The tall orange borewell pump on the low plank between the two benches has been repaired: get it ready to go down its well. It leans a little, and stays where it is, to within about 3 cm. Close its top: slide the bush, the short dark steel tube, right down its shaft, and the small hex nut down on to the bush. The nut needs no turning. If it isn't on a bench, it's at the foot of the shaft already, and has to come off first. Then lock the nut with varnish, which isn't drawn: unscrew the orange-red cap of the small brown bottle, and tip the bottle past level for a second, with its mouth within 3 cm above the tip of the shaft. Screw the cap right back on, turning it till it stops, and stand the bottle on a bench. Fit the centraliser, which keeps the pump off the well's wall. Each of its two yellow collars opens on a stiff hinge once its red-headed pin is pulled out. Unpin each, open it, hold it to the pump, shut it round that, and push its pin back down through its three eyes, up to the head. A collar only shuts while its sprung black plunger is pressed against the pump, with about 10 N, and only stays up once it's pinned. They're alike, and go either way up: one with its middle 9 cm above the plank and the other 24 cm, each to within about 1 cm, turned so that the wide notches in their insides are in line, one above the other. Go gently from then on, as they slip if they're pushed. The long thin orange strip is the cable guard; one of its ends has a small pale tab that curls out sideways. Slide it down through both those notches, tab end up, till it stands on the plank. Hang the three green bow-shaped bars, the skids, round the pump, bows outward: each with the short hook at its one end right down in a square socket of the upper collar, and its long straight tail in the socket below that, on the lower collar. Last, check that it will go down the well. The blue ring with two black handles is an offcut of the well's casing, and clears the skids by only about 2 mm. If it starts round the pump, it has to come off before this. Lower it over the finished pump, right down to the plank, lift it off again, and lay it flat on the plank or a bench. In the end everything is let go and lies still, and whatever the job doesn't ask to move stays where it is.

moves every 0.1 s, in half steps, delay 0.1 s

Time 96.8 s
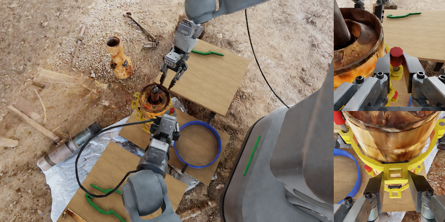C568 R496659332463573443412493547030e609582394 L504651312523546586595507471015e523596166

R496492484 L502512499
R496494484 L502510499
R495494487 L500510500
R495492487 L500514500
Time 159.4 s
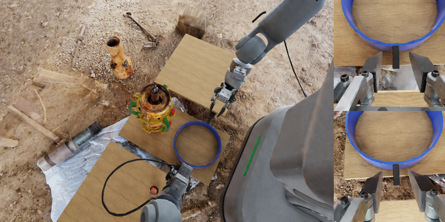C568 R550696321473583451412500548036e629574396 L517697267528583549587500451036e512579160

R500510500
hold
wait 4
R495514496 L501516502
R493530492 L503530505
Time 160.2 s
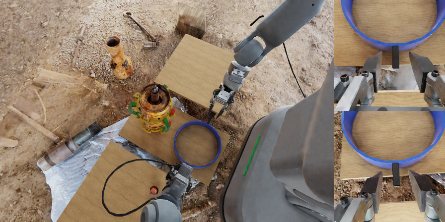C568 R550699321473583451413500549036e628577395 L517698266528583549587500451036e512580161

R495546491 L510546510
R497556490 L511556512
R498548492 L509548508
R500538496 L506538506
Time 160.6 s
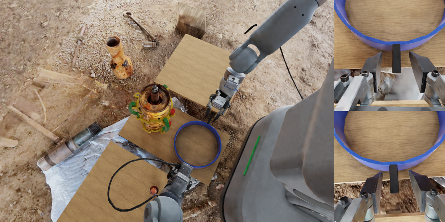C568 R548707319473583451413500549036e624583392 L519707268528583549587500451036e513585164

R502526499 L501524506
R503518498 L503516505
R503508498500498500464 L500506504500500500464
R502502499500498500464 L502502503500500500464
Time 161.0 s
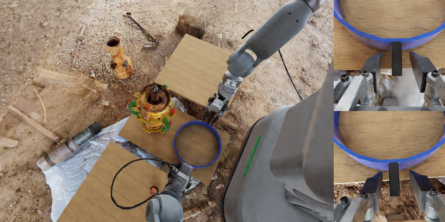C568 R547712318473583451413500549030e622586391 L519712269528583549587500451030e513589166

R502500499500500500475 L502500503500500500476
R502500499500500500489 L502500503500500500489
R500500500500500500489 L502500503500500500489
R500500500500500500489 L502500503500500500489
L502500503
L502500503
L502500503
L502500503
L502500503
L502500503
L502500503
L502500503
R502476499 L504474502
R503450498 L505448501
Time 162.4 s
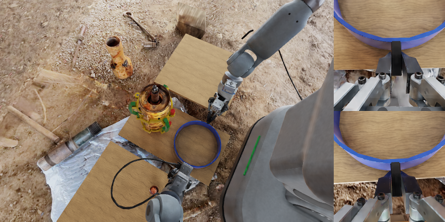C568 R548711318473583451412500548012e623585391 L519711269527583548587500451012e513588165

R499408498 L503406501
R494380501500496500490 L500380504502498499490
R489368501 L497368506504498502490
R489370501500498504490 L494366506
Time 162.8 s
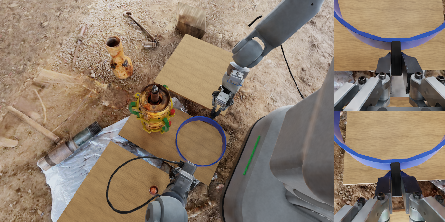C568 R548693318474583451412501547012e628575395 L520693268527583549588499452012e512577159

R495370499501498506490e552440507 L498366504503500505490
R497370499501500506490e554440502 L499366505503500505490e511420466
R499372498503500505490 L500368504503502505490e511418471
R499372498503500505490 L499370503503502505490
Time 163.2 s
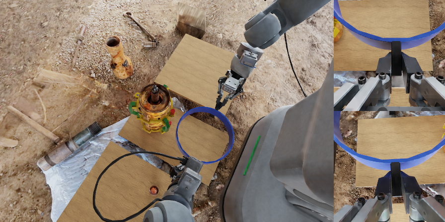C568 R548667318472583451412498547012e637562397 L520667268525583550588502453012e513560152

R492370502504498507490 L494368506504502507490
R489370504502498508490 L491368508504500507490
R482374508503498510490 L484370512505502509490
R476376511505500509490 L477372516504502511490
